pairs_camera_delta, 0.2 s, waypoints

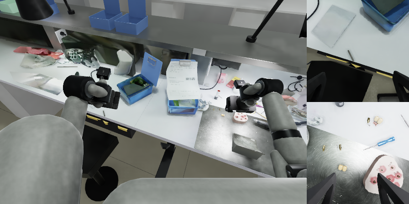R 380 35 724, 2 33 94, 100 4 -4, 57. L -204 -10 628, -11 11 99, 98 17 9, 89. Base. Camera 605, 0 -70 -72

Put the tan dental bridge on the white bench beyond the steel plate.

R: position x=-13 y=-2 z=+3 rotation rx=+0.3 ry=+2.1 rz=+2.7 grip=-12 | L: position x=+0 y=+0 z=+0 rotation rx=+0.4 ry=+0.0 rz=+0.0 | base forward=+0 left=+0 turn_left=+0.1
